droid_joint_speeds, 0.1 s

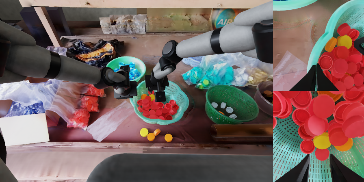R joints -82 8 -101 -58 -35 -35 -34, 532 -22 76, 18 1 -98, -9 100 -1, 31. L joints -76 38 -101 -92 123 5 18, 501 87 86, 46 -31 -83, -11 -95 30, 1. Torso joints 612. Base. Camera 62 58 564, 69 1 -72, 2 -100 0

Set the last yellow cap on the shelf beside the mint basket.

[0.05, -0.06, 0.05, 0.18, -0.11, -0.20, 0.11, 0.66, 0.00, 0.00, 0.00, 0.00, 0.00, 0.00, 0.00, 1.00, 0.000, 0.000, 0.000, 0.00]
